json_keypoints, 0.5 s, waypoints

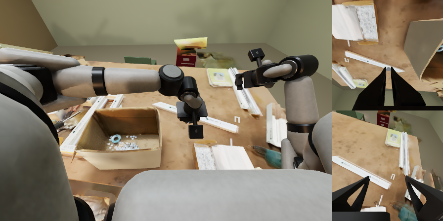R 553 -309 345, 75 -13 -65, 2 -98 21, 89. L 386 -32 265, 19 -1 -98, -3 100 -1, 11. Base. Camera 62 58 659, 70 0 -72, 0 -100 0
{"right": {"points": [462.7, -294.3, 422.6, 551.9, -256.0, 333.4, 553.7, -362.7, 356.2]}, "left": {"points": [364.0, -31.1, 382.4, 385.9, -16.4, 264.3, 386.7, -47.8, 264.8]}, "base": [0.0, 0.0, 0.000]}

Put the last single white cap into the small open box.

{"right": {"points": [462.6, -294.5, 422.3, 551.9, -256.1, 333.2, 553.8, -362.8, 355.8]}, "left": {"points": [343.2, -107.7, 323.4, 362.7, -94.7, 205.0, 363.3, -120.3, 205.0]}, "base": [-0.1, 0.1, 0.000]}
